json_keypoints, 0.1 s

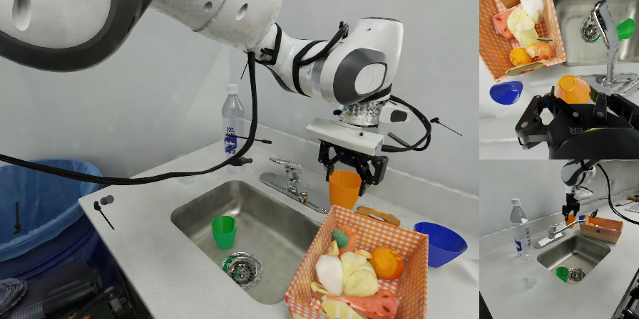R 705 -157 261, 1 1 -100, 4 100 1, 78. Camera 193 -345 614, 60 64 -49, 72 -69 -3
{"arm": {"points": [704.2, -157.7, 380.7, 702.7, -206.1, 260.5, 707.1, -108.1, 261.0]}}

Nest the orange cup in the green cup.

{"arm": {"points": [695.5, -154.7, 471.7, 693.9, -183.2, 351.6, 696.4, -125.1, 351.8]}}
